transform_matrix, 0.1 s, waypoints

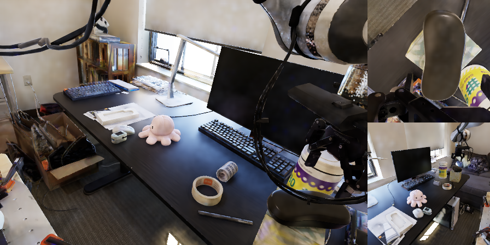R 490 -485 230, 0 0 -100, 73 68 0, 88. Camera 60 -447 474, 72 54 -44, 64 -76 13
matrix: -0.680 0.733 -0.002 0.490 0.733 0.680 0.001 -0.485 0.002 -0.001 -1.000 0.230; gripper: 0.088

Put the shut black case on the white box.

matrix: -0.683 0.730 0.000 0.494 0.730 0.683 0.005 -0.484 0.004 0.004 -1.000 0.183; gripper: 0.087
